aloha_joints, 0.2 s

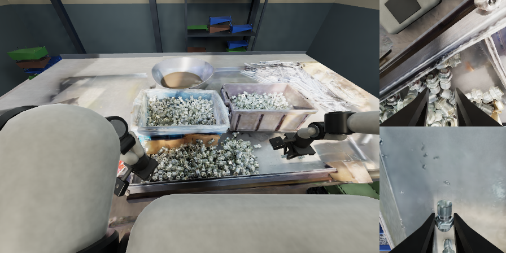R joints -69 66 -95 -90 4 10 -46, 402 -359 40, 0 0 -100, 100 5 0, 21. L joints -24 83 -45 -138 -93 -62 -28, 312 216 51, 6 -6 -100, 52 85 -2, 29. Torso joints 705. Base. Camera 62 58 565, 70 0 -72, 0 -100 0
[-0.417, 1.449, -0.792, -2.414, -1.627, -1.080, -0.493, 0.32, -1.208, 1.155, -1.655, -1.571, 0.069, 0.171, -0.797, 0.23, 0.705, 0.000, 0.000, 0.000]

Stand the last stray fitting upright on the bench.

[-0.477, 1.448, -0.855, -2.386, -1.585, -1.045, -0.535, 0.34, -1.205, 1.131, -1.614, -1.569, 0.167, 0.302, -0.802, 0.00, 0.705, 0.000, 0.000, 0.000]
